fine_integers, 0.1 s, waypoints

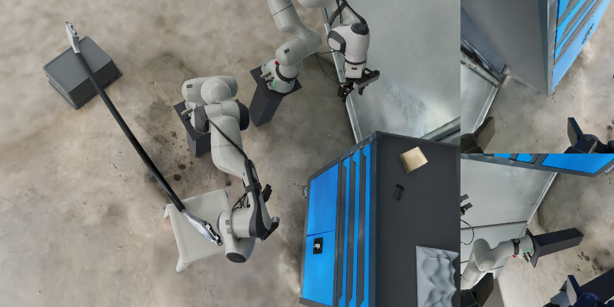R 527 -292 945, -45 70 -55, 21 -51 -83, 88. L 353 301 949, 48 2 -88, -3 -100 -4, 88. Camera 622 -669 2312, -21 23 -95, 49 86 10
52725,-29159,94528,-21159,-5095,3852,8768,35334,30062,94926,-30112,665,-7716,8764

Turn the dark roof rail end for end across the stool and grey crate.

42932,-38842,86582,-19523,-3916,6025,8780,35334,30063,94929,-30112,665,-7716,8767
